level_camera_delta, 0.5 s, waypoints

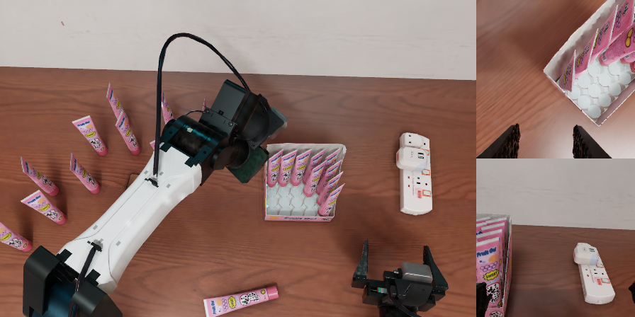R 270 682 157, 16 6 99, 98 -15 -15, 96. L 24 676 345, 37 86 36, 67 2 -74, 33. Camera 878, 0 90 44, 100 0 0

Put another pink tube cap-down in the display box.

R500500500500500500500 L285485493522441492501
